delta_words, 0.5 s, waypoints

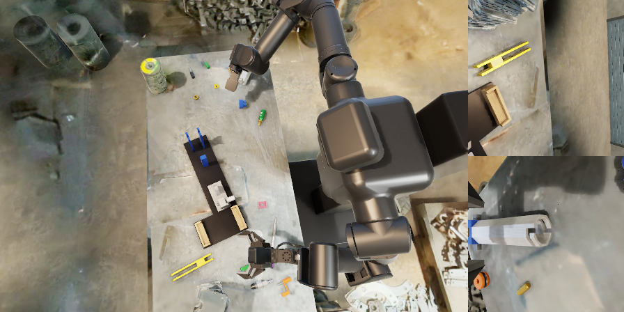R 53 1130 807, 18 87 45, -92 -1 40, 54. L 5 1023 -14, -82 58 3, 3 0 100, 107. Camera 1220, 0 95 31, 100 0 0

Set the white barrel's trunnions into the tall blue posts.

R right 20 down 71 away 41 tipright 1 close 1
